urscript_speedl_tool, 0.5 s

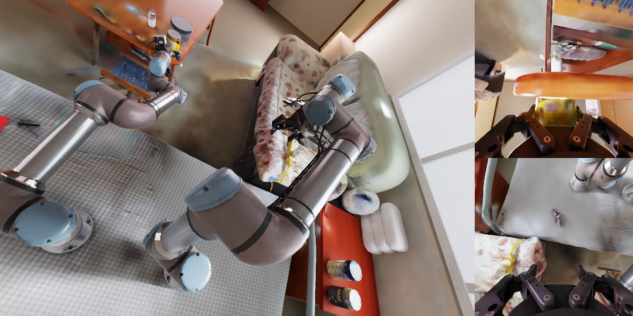R 469 519 452, 0 100 0, -99 0 11, 87. L -41 811 1133, 12 21 97, -99 0 13, 82. Camera 801, 40 79 46, 89 -45 0

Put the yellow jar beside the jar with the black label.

speedl(in_tool([0.000, 0.000, 0.000, 0.00, 0.00, 0.00]), a=5) # right
rq_move(0) # right
speedl(in_tool([-0.027, 0.000, -0.019, 0.00, 0.00, 0.00]), a=5) # left
rq_move(131) # left
